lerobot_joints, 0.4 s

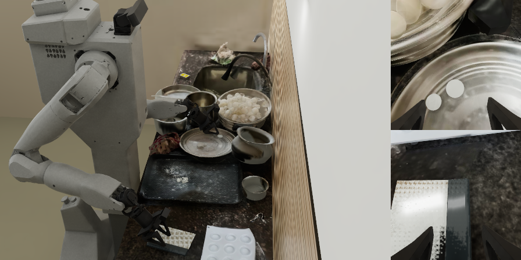R joints 45 -7 -25 127 -18 -42 5, 287 -436 47, 68 -15 -72, -22 -98 0, 52. L joints -26 3 2 -123 24 50 -29, 428 281 58, 67 22 -71, 30 -95 -1, 64. Camera 503 -1543 1299, -8 82 -56, 100 9 0
{"right_j1.pos": 44.6, "right_j2.pos": -6.6, "right_j3.pos": -25.3, "right_j4.pos": 126.6, "right_j5.pos": -17.8, "right_j6.pos": -42.4, "right_j7.pos": 5.4, "right_grip.pos": 58, "left_j1.pos": -25.6, "left_j2.pos": 3.4, "left_j3.pos": 1.5, "left_j4.pos": -123.3, "left_j5.pos": 23.6, "left_j6.pos": 49.8, "left_j7.pos": -29.3, "left_grip.pos": 72}

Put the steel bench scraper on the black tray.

{"right_j1.pos": 45.1, "right_j2.pos": -6.8, "right_j3.pos": -25.9, "right_j4.pos": 126.1, "right_j5.pos": -17.8, "right_j6.pos": -42.1, "right_j7.pos": 6.4, "right_grip.pos": 59, "left_j1.pos": -25.5, "left_j2.pos": 5.7, "left_j3.pos": 0.2, "left_j4.pos": -123.2, "left_j5.pos": 28.3, "left_j6.pos": 48.5, "left_j7.pos": -33.8, "left_grip.pos": 73}
